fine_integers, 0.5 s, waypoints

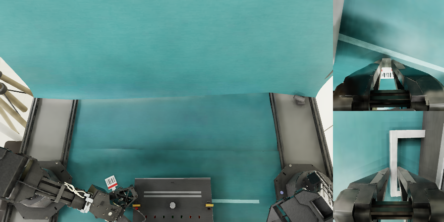R -190 -16 15, 18 24 -95, 98 1 19, 11. L -15 203 17, 33 17 -93, -46 89 0, 13. Camera -147 -4 1031, 42 3 -91, 2 -100 -2
-18971,-1583,1530,-21293,-22104,-4742,1062,-1471,20318,1688,-6520,26897,1250,1295

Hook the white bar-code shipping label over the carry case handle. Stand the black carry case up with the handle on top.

-18971,-1583,1530,-21281,-22106,-4754,0,-1265,20621,5927,-6620,27367,1520,28
